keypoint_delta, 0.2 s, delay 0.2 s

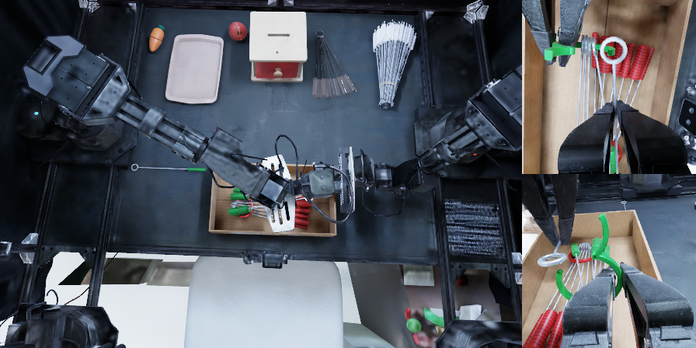R 98 734 173, -100 9 4, 4 2 100, 3. L 53 715 120, 30 95 3, 13 -1 -99, 1. Camera 831, -1 97 25, 100 1 0

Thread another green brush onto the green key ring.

R500500500500500504500500495 L506530501491504507492503498
